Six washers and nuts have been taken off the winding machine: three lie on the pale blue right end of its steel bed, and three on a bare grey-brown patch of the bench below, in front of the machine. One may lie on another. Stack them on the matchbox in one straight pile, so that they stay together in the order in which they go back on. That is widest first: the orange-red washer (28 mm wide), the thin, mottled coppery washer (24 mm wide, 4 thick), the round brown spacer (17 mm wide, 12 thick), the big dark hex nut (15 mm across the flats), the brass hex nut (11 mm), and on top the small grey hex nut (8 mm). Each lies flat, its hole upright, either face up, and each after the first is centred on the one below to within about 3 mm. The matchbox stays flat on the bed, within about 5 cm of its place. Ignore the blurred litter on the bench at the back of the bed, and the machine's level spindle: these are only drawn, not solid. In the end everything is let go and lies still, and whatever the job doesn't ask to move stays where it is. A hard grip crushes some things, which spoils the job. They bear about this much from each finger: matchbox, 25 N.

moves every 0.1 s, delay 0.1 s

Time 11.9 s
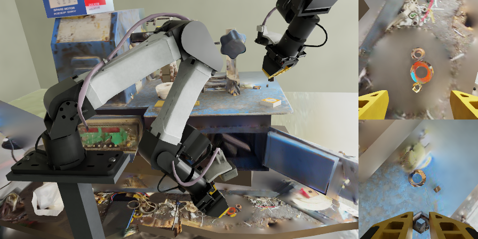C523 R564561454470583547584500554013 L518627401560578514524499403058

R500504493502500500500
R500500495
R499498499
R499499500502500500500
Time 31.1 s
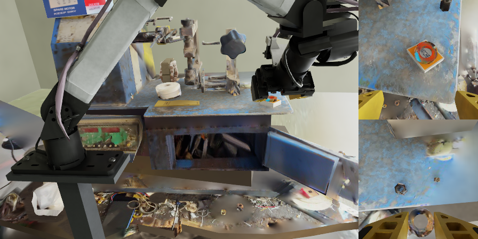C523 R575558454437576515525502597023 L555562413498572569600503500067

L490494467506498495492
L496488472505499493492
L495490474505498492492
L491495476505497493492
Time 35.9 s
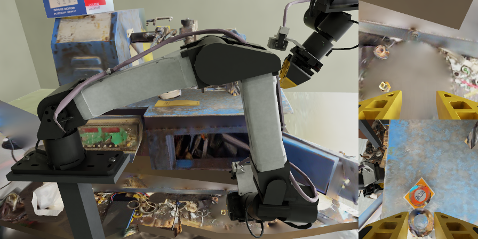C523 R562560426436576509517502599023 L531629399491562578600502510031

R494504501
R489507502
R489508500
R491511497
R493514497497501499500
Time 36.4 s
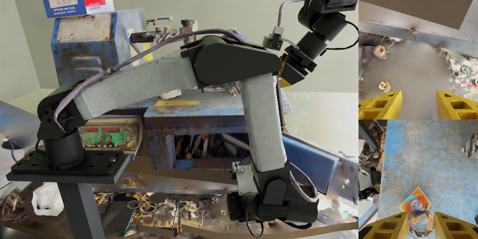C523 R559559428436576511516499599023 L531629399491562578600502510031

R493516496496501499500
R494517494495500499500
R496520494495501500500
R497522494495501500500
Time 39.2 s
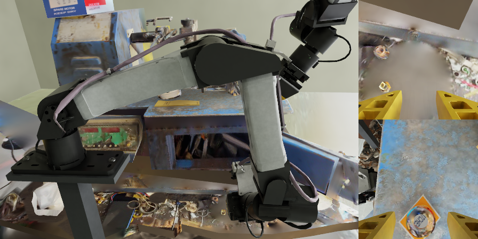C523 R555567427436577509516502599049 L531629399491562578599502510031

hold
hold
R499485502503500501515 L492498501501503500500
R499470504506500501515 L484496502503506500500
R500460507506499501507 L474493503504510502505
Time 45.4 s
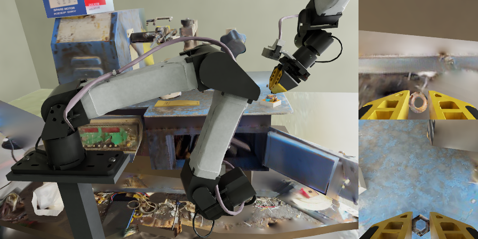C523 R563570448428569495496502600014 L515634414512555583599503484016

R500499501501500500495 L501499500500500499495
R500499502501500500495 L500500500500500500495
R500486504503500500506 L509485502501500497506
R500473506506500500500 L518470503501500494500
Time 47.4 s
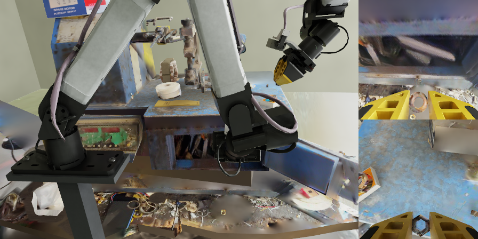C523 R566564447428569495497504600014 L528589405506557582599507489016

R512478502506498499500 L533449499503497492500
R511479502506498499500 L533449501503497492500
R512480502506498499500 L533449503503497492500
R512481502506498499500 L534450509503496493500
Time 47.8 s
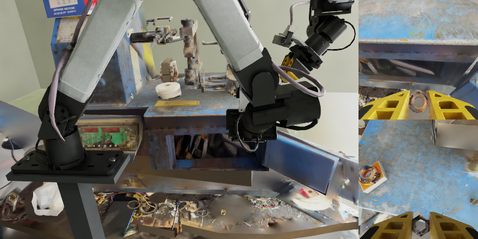C523 R571561446427569494497505600014 L536576405503557582599506492016

R511482502506498499500 L535452513503496493500
R510483502506498499500 L535454516503496494500
R508484502505498499500 L531461522503495496500
R507484502505498499500 L528470523503495497500
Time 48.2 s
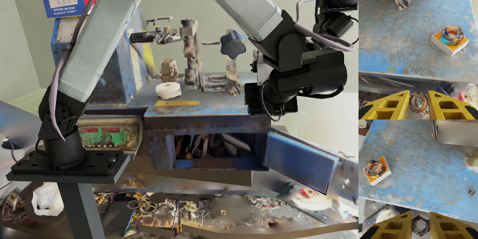C523 R574560446427568494496505600014 L546563408502557582600503495016

R506486502505498499500 L523482521503496499500
R505488502505498499500 L516490518503497502500
R504489502505498498500 L512493513503498502500
R504489502504499498500 L510496513503499502500
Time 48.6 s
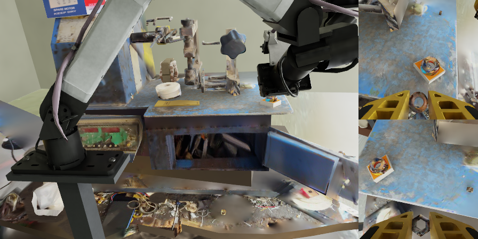C523 R575558445427568494496504600014 L553557414500557582600500500016

R504489501504499498500 L509498513503500502500
R505489501504499498500 L507500513503500503500
R505489501504499498500 L505501513502500503500
R505488501503499498500 L506501511502500503500
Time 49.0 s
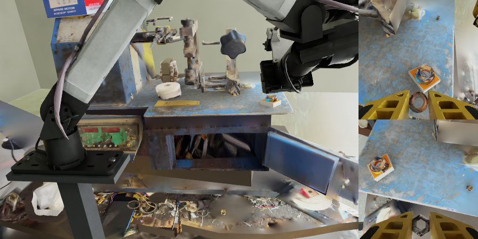C523 R576558445427568494496505600014 L555556418499556583600501501016

R504488501504499498500 L507501511502500502500
R504489502504498498500 L507501510502500502500
R504490502504498498500 L505502509502500502500
R503490502504499498500 L505501506
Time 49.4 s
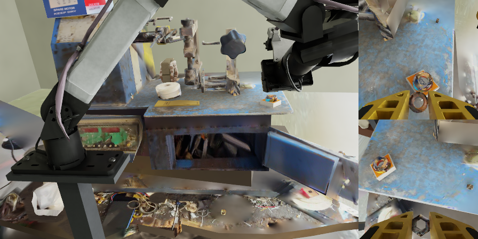C523 R577557445427568494496505600014 L556557420498556583600502502016

R503493502504499498500 L504501504
R502493501503499498500 L505500503
R502493501503499498500 L504500503
R502493501503499498500 L504500503
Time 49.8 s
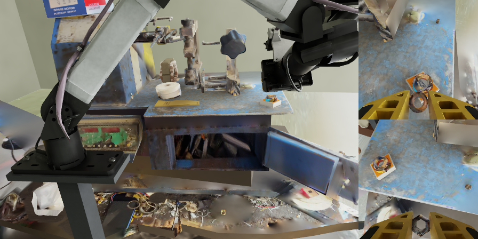C523 R577557445427568494495504600014 L556557420498556583600502501016

R502494501 L502500502
R501496501 L502499502
L501499502
hold
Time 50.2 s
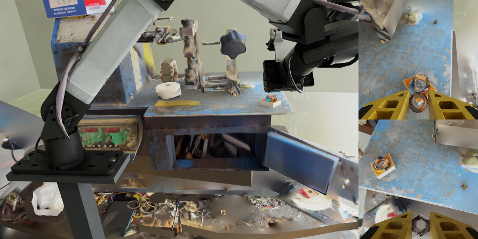C523 R577555446428569495494501600014 L557557421498555583600503501016

hold
hold
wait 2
L500503506
L501505511
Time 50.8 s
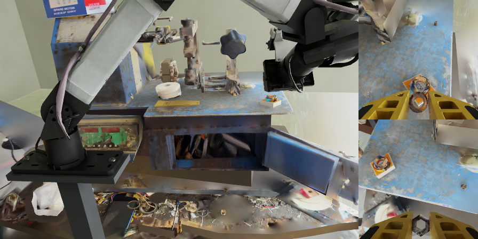C523 R577555446428569495494501600014 L557557422498555584600502501016

L499505511
L498507509
L499507506
L499508505
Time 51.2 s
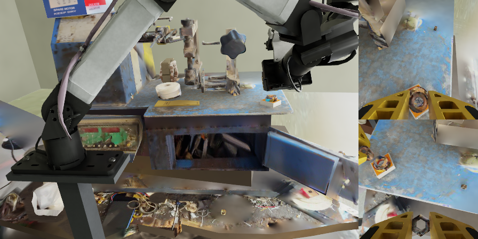C523 R577555446428569495494501600014 L558557425498554584600501502016

L498509505
L497511504
L497512503
L497513501498501503500
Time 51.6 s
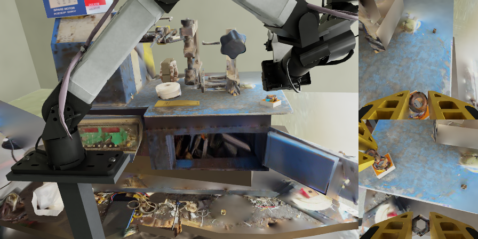C523 R577555446428569495494501600014 L558558428498553584600500502016

L496512499498501503500
L496510498498501502500
L497508497
L496508497
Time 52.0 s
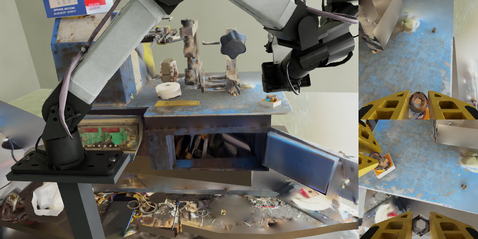C523 R577555446428569495494501600014 L558559429498553584600501502016

L495508497498500502500
L495508497498500502500
L496506497
L497505498
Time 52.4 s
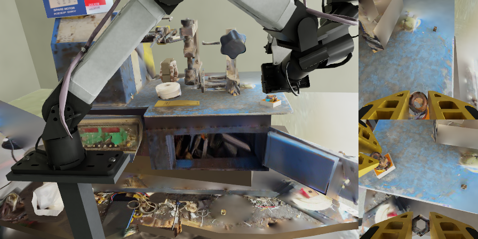C523 R577555446428569495494501600014 L558560428498554584600502502016

L499503498
hold
hold
hold
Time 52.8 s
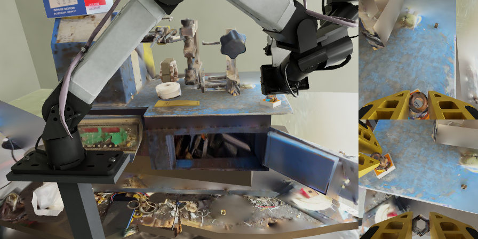C523 R577555446428569495494501600014 L558561428497555584600502501016

L500499497
L500498495
L501498496
L502497497
L502497498
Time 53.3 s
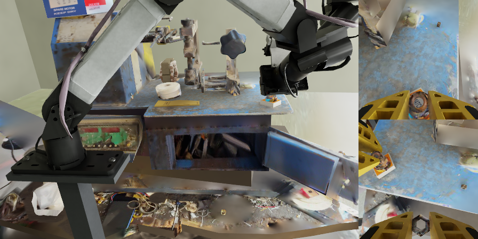C523 R577555446428569495494501600014 L557561428496555583600503502016

L502497499
L502497499
L502497499
L502497499
L502497499
L502497499
L502497499
L502497499
L502497499
L502497499
L502497499
L502497500
L501498500
L501498501
L501498501
L500498501
L501498501
L501498501
L501501501
L501504501
L500504500
L500504500
L500504500
L500504501
L500504500
L500504500
L499504500
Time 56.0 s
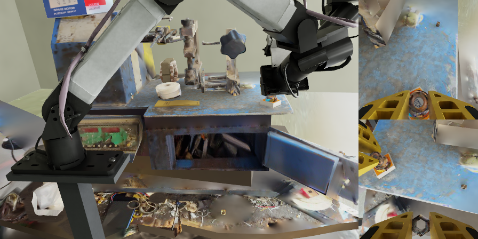C523 R577555446428569495494501600014 L557561427497555583600502502016

L499504500
L498504500
L498504500
L498503500
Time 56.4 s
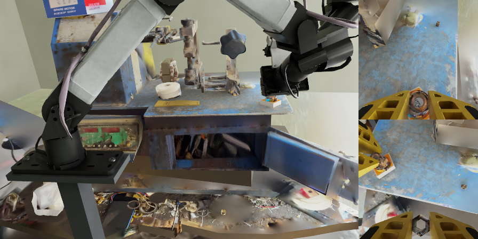C523 R577555446428569495494501600014 L557562428497555584600502502016

L498502500
L498502500
L498502500
L498502500
L498502500
L498502500
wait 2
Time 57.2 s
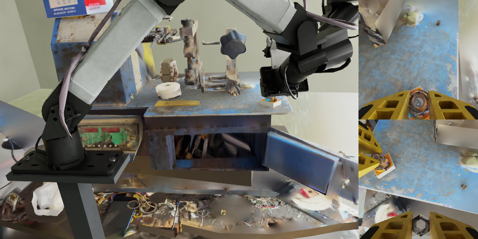C523 R577555446428569495494501600014 L557562427497555584600503502016

hold
hold
L500500500500500500528
L500500500500500500528
L500500500500500500514
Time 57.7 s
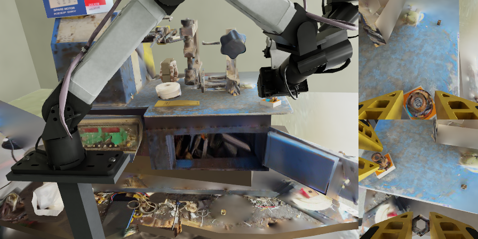C523 R577555446428569495494501600014 L557562427496555584600503502036

hold
hold
hold
L502485500500500498515
L503470501501500496514
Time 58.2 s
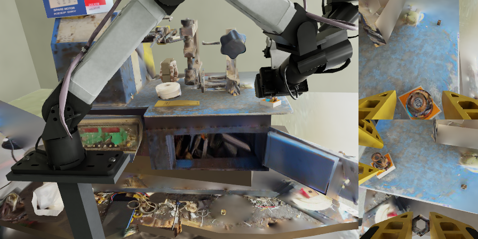C523 R577555446428569495494501600014 L557562427496555584600503502047

L504463501501500494507
L503454495502501493500
L502445490502502492500
L498457478502503493500
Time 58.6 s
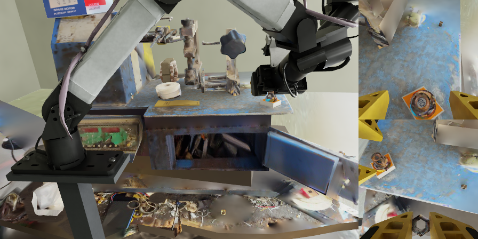C523 R577555446428569495494501600014 L556559427496555584600504502057

L493476467501504494500
L489495461501504496500
L492496473500503496500
L493496477500502494495
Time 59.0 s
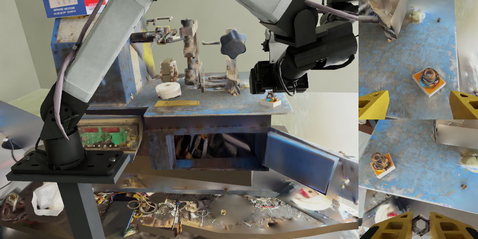C523 R577555446428569495494501600014 L552559415501554584600505496057

L491496478500503492495
L488502473500503493492
L492498477500503495492
L492502480500503495492
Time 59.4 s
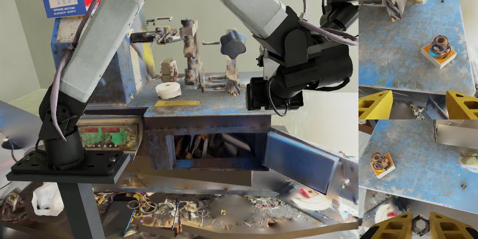C523 R577555446428569495494501600014 L548564409504554584600505493048

L490505482499503493495
L485511480499504495500
L490504483499504495500
L490506485498504496500
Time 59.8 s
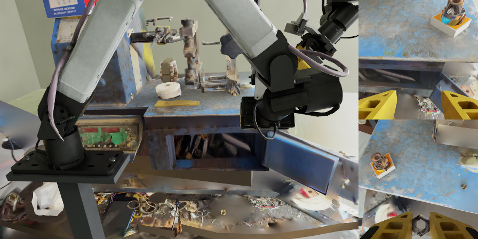C523 R577555446428569495494501600014 L542572403507555584599504488042

L490510486498504495500
L486517485497505496500
L490512487497504497500
L490516488496504499500
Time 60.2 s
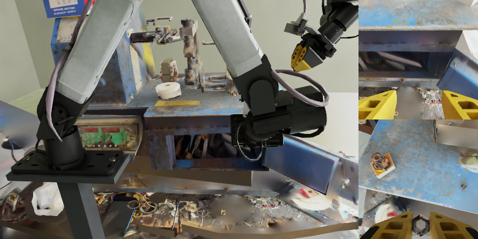C523 R577555446428569495494501600014 L536580399512555583599502484042

L490522489496505499500
L485532488496506501500
L485529490496505504500
R496500495 L485532491496505505500
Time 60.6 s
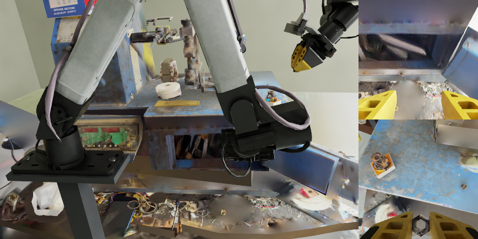C523 R577555446428569495494501600014 L533586397517555582598498481042

R492499490 L488533491496506502500
R488498483 L484539491496507503500
R490492485 L485532492496506506500
R484483483 L487532493496505506500
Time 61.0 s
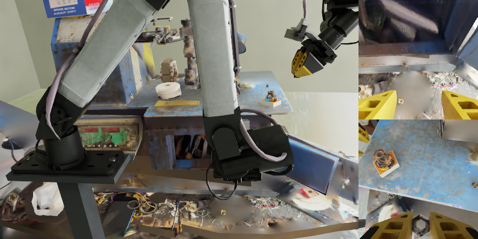C523 R577558442428569493495505600014 L526599395520557580597500476042

R479482479503500500500 L491534493496506503500
R475483473 L487541493496506504500
R480485478 L486533495496506506500
R480487478 L489532496496506505500
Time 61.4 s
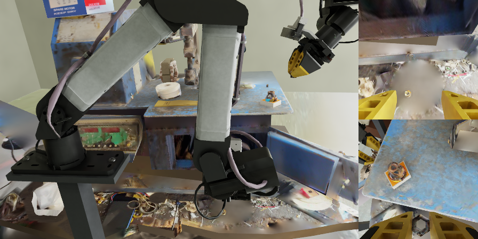C523 R572556437428569494495503600014 L522609394522558578596500473042

R481490479 L494530497496506503500
R480490477 L492533499496505504500
R481490480 L492529500497505505500
R486490485 L497521499497504503500
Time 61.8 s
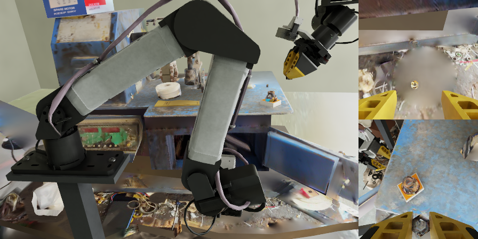C523 R566555431428570494495502600014 L518620394525560576595501468042

R488493489 L501517501497503502500
R489496491 L504514503497502501500
R489497491 L506513504497502501500
R489496492 L508511503497502500500
